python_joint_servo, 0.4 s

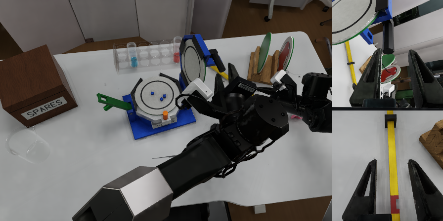R joints -11 132 -42 -46 41 -32, 440 -310 32, 67 54 -51, 63 -78 0, 37. L joints -65 140 -121 0 56 -79, 371 -137 269, 98 -13 -17, 9 -48 87, 34. Camera 72 32 721, 45 -6 -89, -13 -99 0
right.servo_j([-0.198, 2.297, -0.729, -0.807, 0.723, -0.553])
right.gripper.move(0.037)
left.servo_j([-1.130, 2.440, -2.104, -0.001, 0.985, -1.377])
left.gripper.move(0.034)

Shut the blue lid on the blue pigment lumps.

right.gripper.move(0.038)
left.servo_j([-1.067, 2.535, -2.269, 0.054, 0.944, -1.348])
left.gripper.move(0.026)
